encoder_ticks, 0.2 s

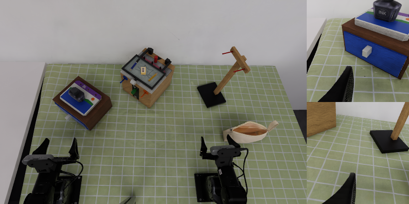R joints -1 2 0 -3 25 -7, 173 -311 134, 93 -1 -37, 4 -99 13, 100. L joints -2 -1 0 1 23 -5, 163 299 148, 98 -2 -21, 0 -100 6, 100. Camera -9 4 851, 44 -8 -90, -2 -100 7
2034,2068,2053,2015,2337,1965,100,2027,2034,2048,2063,2305,1996,100

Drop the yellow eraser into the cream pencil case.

2054,2167,2007,2041,2330,1965,60,2027,2034,2048,2063,2305,1996,100
